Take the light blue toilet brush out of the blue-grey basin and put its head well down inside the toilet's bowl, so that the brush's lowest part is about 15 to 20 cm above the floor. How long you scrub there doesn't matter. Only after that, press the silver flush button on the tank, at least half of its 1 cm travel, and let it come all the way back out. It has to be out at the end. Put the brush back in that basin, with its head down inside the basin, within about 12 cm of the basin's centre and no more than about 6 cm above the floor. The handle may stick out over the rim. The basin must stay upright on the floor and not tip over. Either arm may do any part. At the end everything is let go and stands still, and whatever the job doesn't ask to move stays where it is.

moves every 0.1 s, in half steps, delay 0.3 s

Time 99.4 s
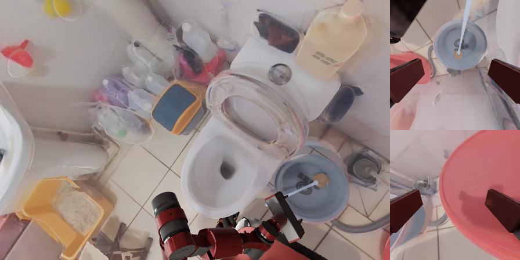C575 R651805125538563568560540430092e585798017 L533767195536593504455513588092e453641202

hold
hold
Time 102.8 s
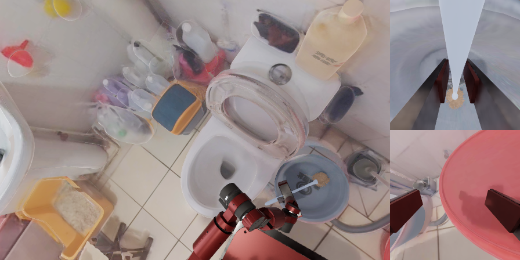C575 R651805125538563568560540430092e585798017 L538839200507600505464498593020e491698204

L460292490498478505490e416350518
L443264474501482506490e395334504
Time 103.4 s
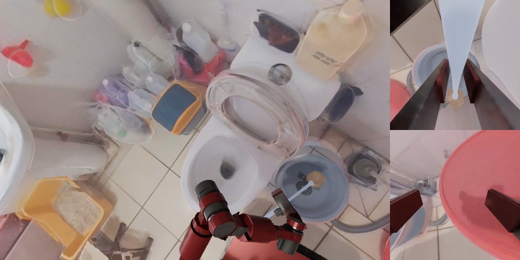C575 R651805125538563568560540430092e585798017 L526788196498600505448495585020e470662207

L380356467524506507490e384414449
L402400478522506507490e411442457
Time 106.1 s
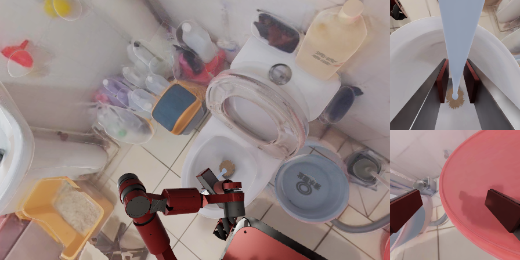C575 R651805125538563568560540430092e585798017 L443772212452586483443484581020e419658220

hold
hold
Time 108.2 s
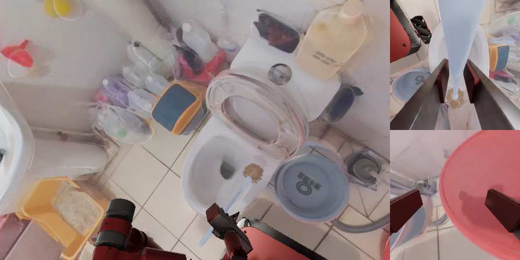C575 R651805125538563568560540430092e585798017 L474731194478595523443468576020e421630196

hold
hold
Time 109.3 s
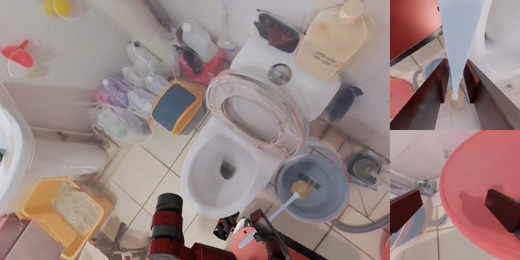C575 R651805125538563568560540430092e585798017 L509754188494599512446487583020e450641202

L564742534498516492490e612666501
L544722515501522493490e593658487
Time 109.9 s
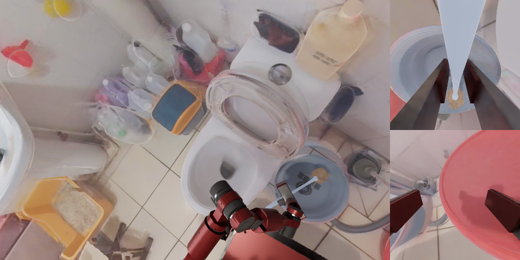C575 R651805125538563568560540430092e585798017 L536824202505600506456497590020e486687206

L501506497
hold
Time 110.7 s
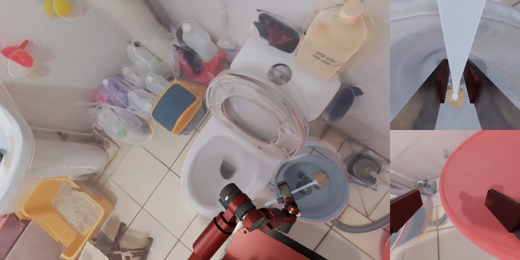C575 R651805125538563568560540430092e585798017 L538839200507600505464498593034e492699203

L500500500500500500522
hold
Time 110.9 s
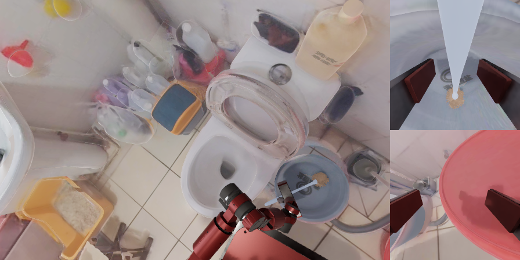C575 R651805125538563568560540430092e585798017 L538839200507600505464498593065e492699203

hold
hold
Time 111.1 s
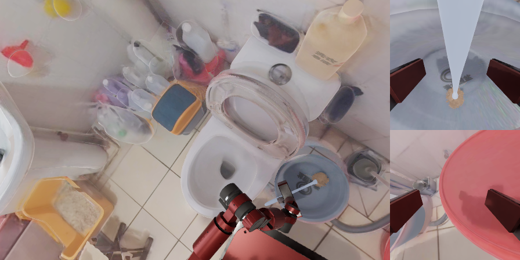C575 R651805125538563568560540430092e585798017 L538839200507600505464497593090e492699203

L506492506502496499500e498494501
L520462525505486497500e499472498
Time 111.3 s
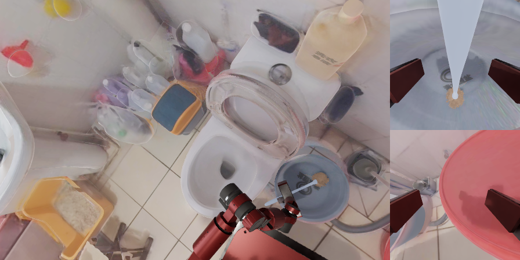C575 R651805125538563568560540430092e585798017 L538839200507600505464497593092e492699203

L541422546510474493500e500442491
L557386565514462488500e500416484
L566356571517454484500e498398476
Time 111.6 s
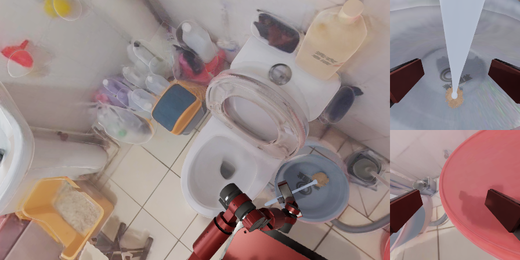C575 R651805125538563568560540430092e585798017 L539838201508599507462497592092e492697203

L567334570516448480500e494386467
L564320563516446475500e491382457
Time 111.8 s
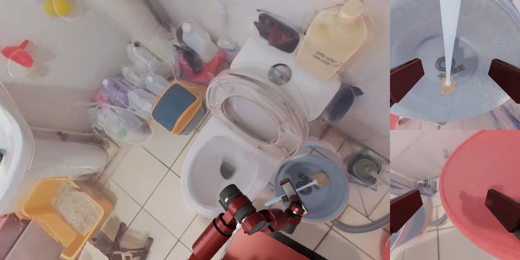C575 R651805125538563568560540430092e585798017 L544828207510599512451495587092e492690202

L557316551515446474500e486384449
L549320537514450475500e484392445
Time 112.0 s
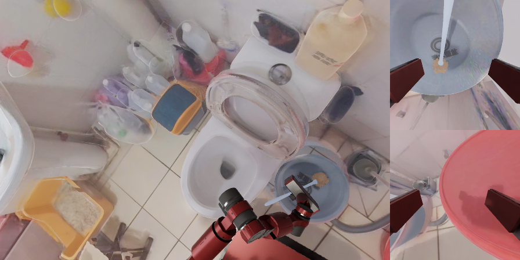C575 R651805125538563568560540430092e585798017 L553808216514597522431494572092e491677198

L540338524512456475500e481406444
L529362512508464477500e481424449
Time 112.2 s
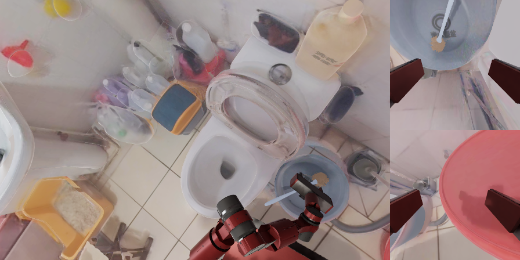C575 R651805125538563568560540430092e585798017 L557794221517594528420497560092e490667195

L519396506507474483500e484442458
L510438501506484490500e491466475
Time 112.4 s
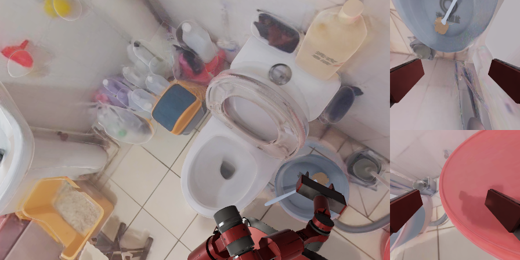C575 R651805125538563568560540430092e585798017 L562776224520591536410502544092e488657189

L503476501503494496500e497488490
L500496500
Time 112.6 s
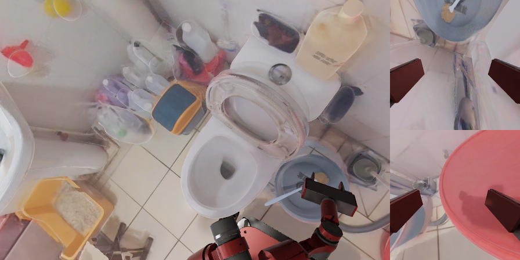C575 R651805125538563568560540430092e585798017 L565759226523588542405510531092e486649183

hold
hold
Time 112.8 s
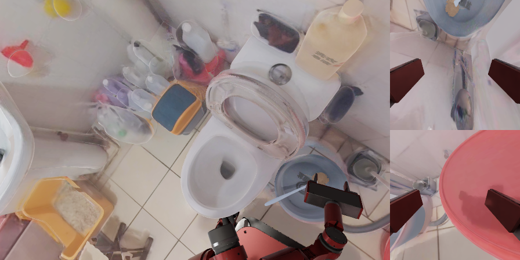C575 R651805125538563568560540430092e585798017 L566757225523587543405511528092e486646182

hold
L502494508501496497500e498500501
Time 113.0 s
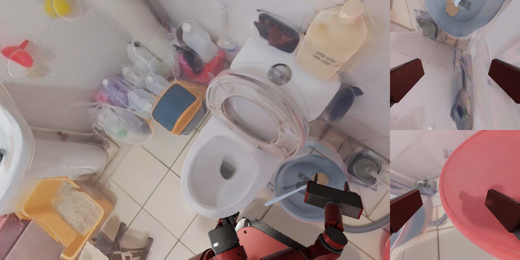C575 R651805125538563568560540430092e585798017 L566757225523587543405511528092e486646182

L508476528502486492500e498498501
L512454552503472485500e498498501
L514430577504458478500e497496499
L513410593507448471500e497496499
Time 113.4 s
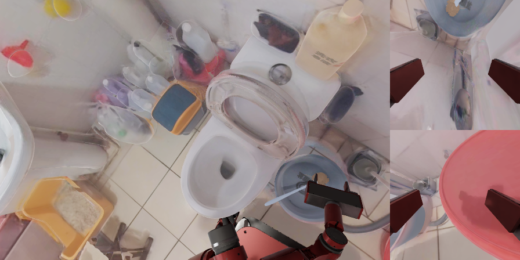C575 R651805125538563568560540430092e585798017 L566756226523587544404513525092e486646182

L509392602508440464500e497496499
L500380606507436458500e496494500
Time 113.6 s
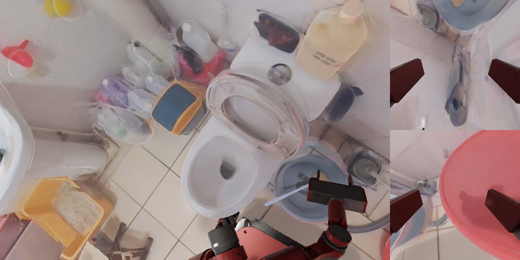C575 R651805125538563568560540430092e585798017 L568750233523584548403519514092e486646182

L492368607507434453500e495494498
L484362602506434452500e497494499
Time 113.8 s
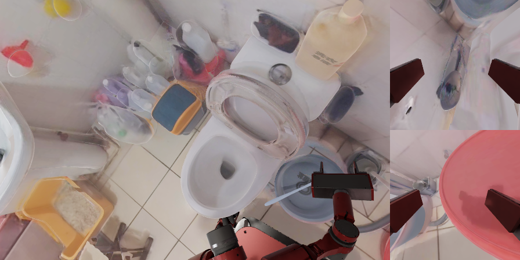C575 R651805125538563568560540430092e585798017 L569740243522580555405531493092e486646181

L476362590507436449500e497496499
L469368578507438449500e496494500
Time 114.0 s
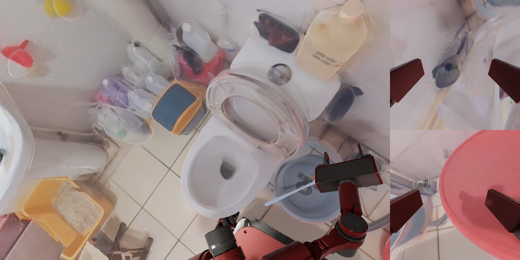C575 R651805125538563568560540430092e585798017 L569727254521575562416546472092e485645181

L465376566506446452500e497496499
L464392551504454457500e496494497
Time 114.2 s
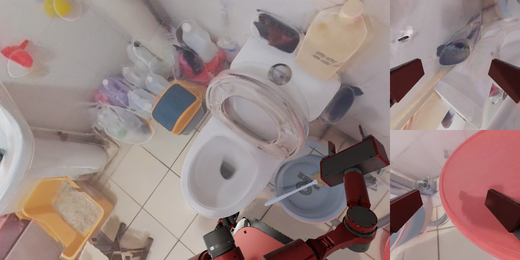C575 R651805125538563568560540430092e585798017 L567712265518570569436561454092e485645181

L466410539503462464500e497496499
L476436527503472471500e497496499
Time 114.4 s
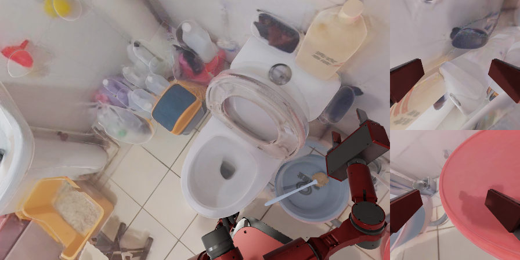C575 R651805125538563568560540430092e585798017 L563694275514564575466575443092e484644181

L485464515502484483500e497496499
L494486506502496495500e497496499
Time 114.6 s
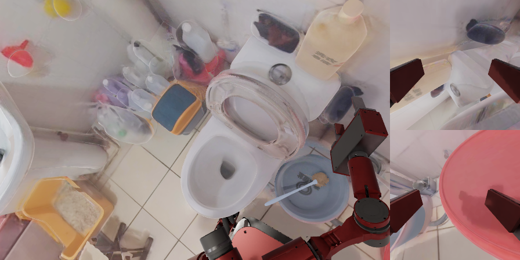C575 R651805125538563568560540430092e585798017 L559684279512561578486579440092e484644181

hold
hold
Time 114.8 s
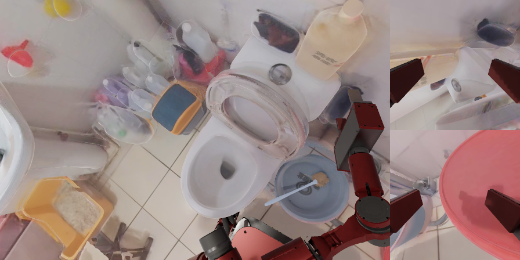C575 R651805125538563568560540430092e585798017 L558681280511560579494580440092e484644181

hold
hold
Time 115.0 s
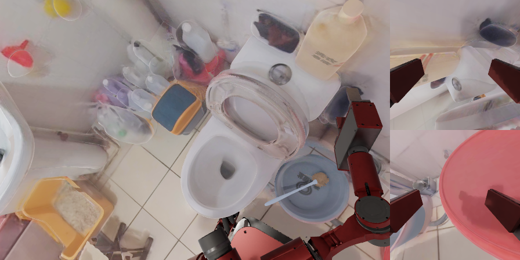C575 R651805125538563568560540430092e585798017 L557680281511560579496580440092e484643181

L491500509501494497500e504504503
L469502535501478490500e512516505
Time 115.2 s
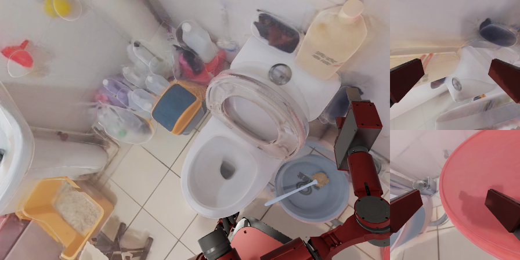C575 R651805125538563568560540430092e585798017 L557680281511560579496580440092e484643181

L439504564505462479500e520528512
L420504579508450473500e524534515
L410492582513446470500e527544517
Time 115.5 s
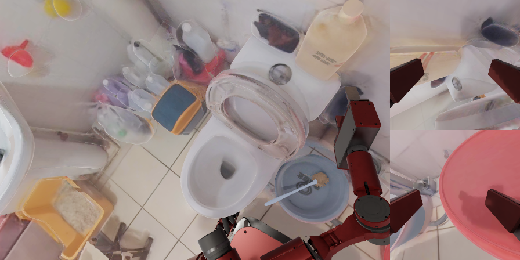C575 R651805125538563568560540430092e585798017 L554678284508558581504581441092e485644182

L414488573517450468500e526542515
L425484559521456471500e521538514
